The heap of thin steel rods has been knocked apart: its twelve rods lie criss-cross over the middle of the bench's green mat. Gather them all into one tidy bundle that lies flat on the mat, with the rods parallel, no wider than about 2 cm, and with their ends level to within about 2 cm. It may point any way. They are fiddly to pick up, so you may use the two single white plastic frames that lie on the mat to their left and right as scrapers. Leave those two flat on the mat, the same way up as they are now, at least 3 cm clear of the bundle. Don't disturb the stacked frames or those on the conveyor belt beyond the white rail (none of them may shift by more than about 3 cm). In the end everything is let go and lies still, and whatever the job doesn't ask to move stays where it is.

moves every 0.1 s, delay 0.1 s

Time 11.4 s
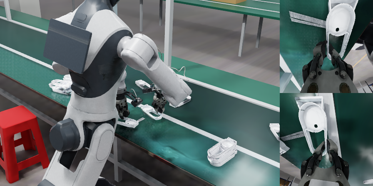C526 R530747692489598517591503542006e544671606 L478746680514599491460497408006e394672706

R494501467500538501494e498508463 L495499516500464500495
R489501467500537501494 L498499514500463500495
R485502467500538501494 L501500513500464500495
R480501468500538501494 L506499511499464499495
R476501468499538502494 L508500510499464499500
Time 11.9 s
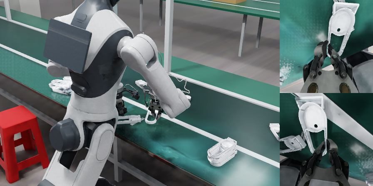C526 R525747676504598521595502469006e539676589 L478746688517599502528498404000e390674699

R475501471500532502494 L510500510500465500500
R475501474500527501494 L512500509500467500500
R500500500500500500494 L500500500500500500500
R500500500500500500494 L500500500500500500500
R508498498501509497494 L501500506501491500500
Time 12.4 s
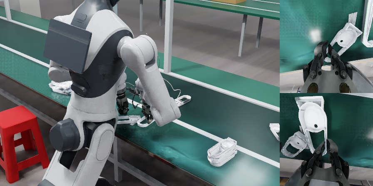C526 R521746668513597519579501439006e530681582 L481746691514599509559498420000e392677692

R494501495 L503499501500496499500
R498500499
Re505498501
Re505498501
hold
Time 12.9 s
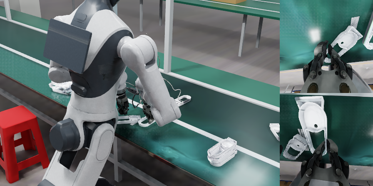C526 R519747667512598518578502438006e530681581 L481746691515599509562498422000e392677691

hold
hold
hold
L500494501500501500514
L499487502500503501506
L499489500500510500529
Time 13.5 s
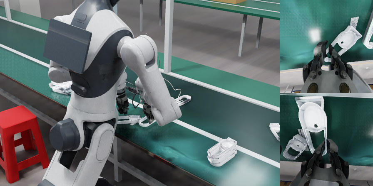C526 R519747667512598518578502438006e531680582 L481743692514599508561498421007e392677693

L499495496500516500526
L494499490500526501517
L492499486500535500500
L492500488500530500500
L494500491500522501500
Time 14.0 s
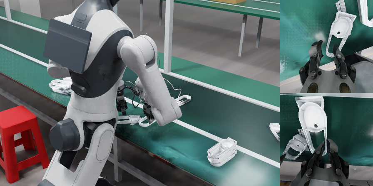C526 R519747667512598518578502438006e531680582 L478742687517599501518497402032e390674700

L498500496500512500500
L499500499500503500500e501497508
L499500500e501498506
hold
hold
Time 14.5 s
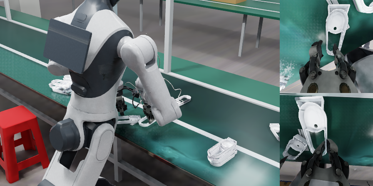C526 R519747667512598518578502438006e531680582 L477742686516599499508498400032e390672703

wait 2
L500505499
L498511500502501500500
L497515500
L498516498
L499513499
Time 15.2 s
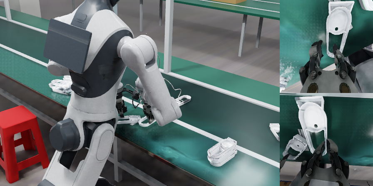C526 R519747667512598518578502438006e531680582 L477747686517599501507499400032e390672703

L499510498e504499505
L499505498500500501468e503498506
L499502502501500501468
L499501502500499500482
L499501500500500500495
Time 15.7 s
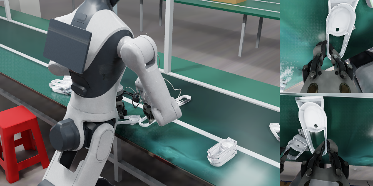C526 R519747667512598518578502438006e531680582 L477749686516599500507499400006e391672704

L499501501500500501495
L499501500500500501495
L499498500
L499496500
L501492501500498500495
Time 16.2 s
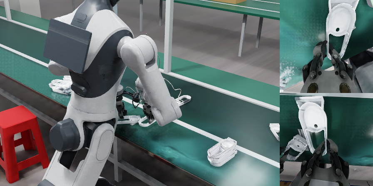C526 R519747667512598518578502438006e531680582 L477749686516599500507499400006e391672704

L502489502500495499495
L505492505500489499495
L505497507500484500495e504502499
L508498508499476499495e507505495
L511498510499471499495
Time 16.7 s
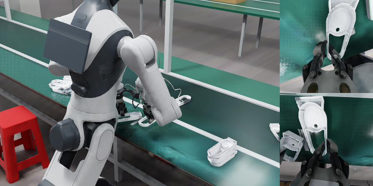C526 R519747667512598518578502438006e531680582 L479746689515599505533499406006e392673702

L512499510499471499495
L510500510499471499495
L507500507499478500495
L506499504499485500495e506509477
L504499502499493500495e503507481
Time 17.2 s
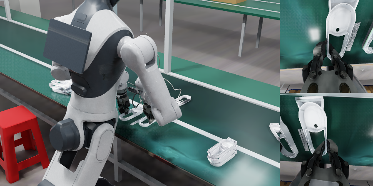C526 R519747667512598518578502438006e531680582 L483746694513599511571499429006e395677696

L501500497
hold
hold
hold
R496502496500501500495 L501502500
R493504493500502501494 L501504500
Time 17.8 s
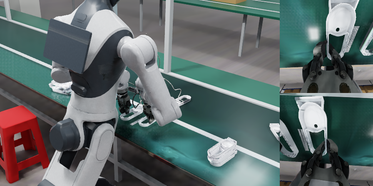C526 R519747667512598518578502437006e529681581 L483746693512599510572498430006e396678691

R488508489499503502494 L501506500e499504484
R486509488499504502495e473508486 L501508499e500505480
R487508493500503502514e471509490 L500508496499498500514
R488506497500502503500 L502505497
R492504502 L505502496
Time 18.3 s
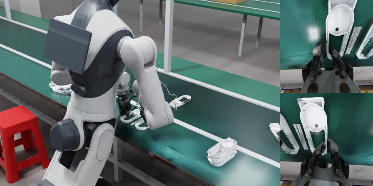C526 R514750663511598518575504434017e521683578 L484749693512599510572498431017e396680686

R492502505499500500492e479506504 L507501495500500500493e506504484
R491501507500500500490e474507505 L509501493500501499491e508505481
R486502507500501502494 L508501490499500500494
R491502505 L506501494
R493501504e479504503 L506500495
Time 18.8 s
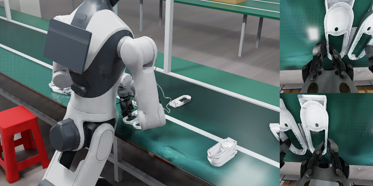C526 R510751666511598517575504433008e514685579 L487750690512599510572498430009e399681680

R497500502e475504500 L503500498e502502485
R495501498 L501499500e500501483
R502501493 L494500503
R508501489e488499489 L489499508
R519501482e489498482 L481500517
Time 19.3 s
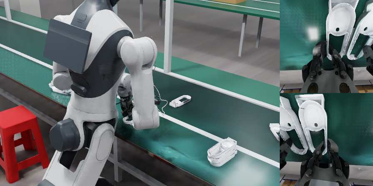C526 R513750665511598517575503434008e509686577 L486750691512599509572498430008e398681677

R521501477 L476500522e478495500
R521501479 L478500521e481495500
R519501482 L482500516
R510501490 L490500509
R504501496e495500497 L497500504
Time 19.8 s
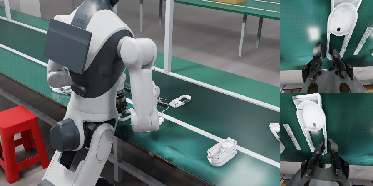C526 R521750657511598517575504433008e508684570 L477750699512599510572498431008e391679678

Re493501500
R498500499
hold
hold
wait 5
R500499500500500500524 L499498500500500500524
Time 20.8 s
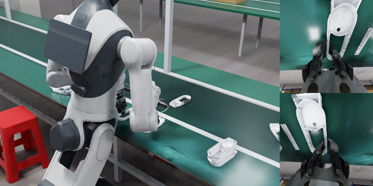C526 R521750656511598517575504433008e507684570 L477750699512599510572498430008e391679679

R500497500500500500524 L500497500500500500524
R500487500500500500514 L500487500500499500515
R500478500 L499478500
R506473502503500498500 L501473504503500497500
R510472502505500496500 L500472508504500496500
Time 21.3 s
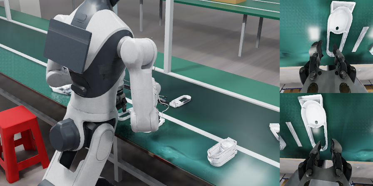C526 R521743657511598518575504433031e507684568 L477742701514598512572498431032e389678680

R515472500506500494500e495497489 L497473512506500495500
R518473499507500493500e492496486 L497473517508500493500
R514479499507501495500 L496480514507499494500
R511485498505501496500 L496486510505499495500
R506494498502500498500 L497493504502500498500
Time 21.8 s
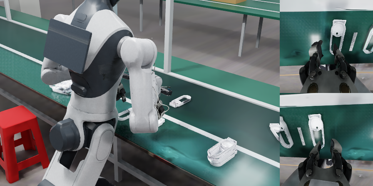C526 R529731657521594529574504433031e507682564 L476730708525594523572498431032e383676681

R502499499 L498498500
hold
hold
hold
hold
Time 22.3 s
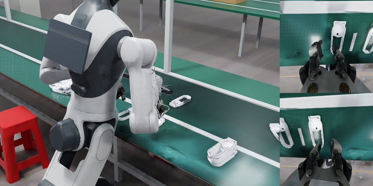C526 R529731657521593529575504433031e507682563 L476730708525594523572498431032e381675681

hold
hold
hold
hold
hold
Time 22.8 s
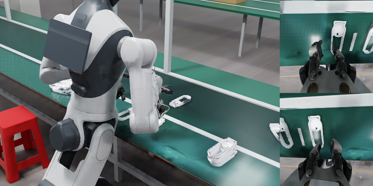C526 R529731656521593529575504434031e507682563 L476730708524594523572498431032e381675681

hold
hold
hold
hold
hold
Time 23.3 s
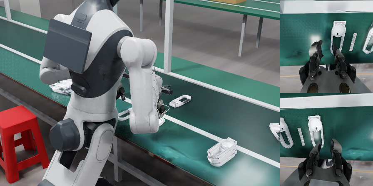C526 R529731656521593529575504434031e507682563 L476730708524594523572498431032e381675681

done
